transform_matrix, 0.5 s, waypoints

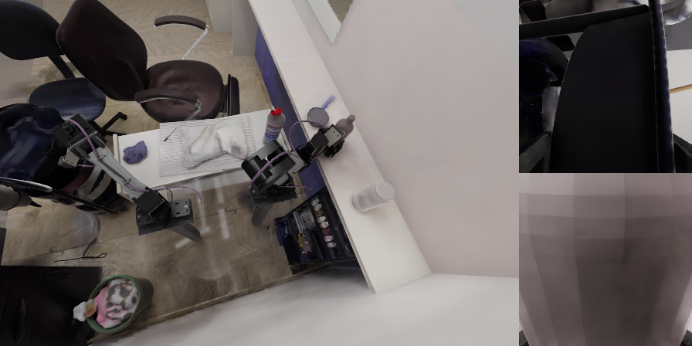R 116 -524 196, 37 -93 -9, -93 -37 0, 66. L 364 660 1, -19 95 -24, 8 26 96, 68. Camera -249 3 899, 35 -21 -91, -26 -96 12
right matrix: 0.034 -0.929 0.369 0.116 -0.079 -0.370 -0.926 -0.524 0.996 0.002 -0.085 0.196; gripper: 0.066
left matrix: -0.978 0.083 -0.193 0.364 -0.165 0.264 0.950 0.660 0.130 0.961 -0.244 0.001; gripper: 0.068

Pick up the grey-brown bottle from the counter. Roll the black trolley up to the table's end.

right matrix: 0.034 -0.929 0.368 0.116 -0.079 -0.370 -0.926 -0.524 0.996 0.003 -0.086 0.196; gripper: 0.058
left matrix: -0.978 0.082 -0.193 0.365 -0.166 0.260 0.951 0.660 0.128 0.962 -0.241 0.001; gripper: 0.090
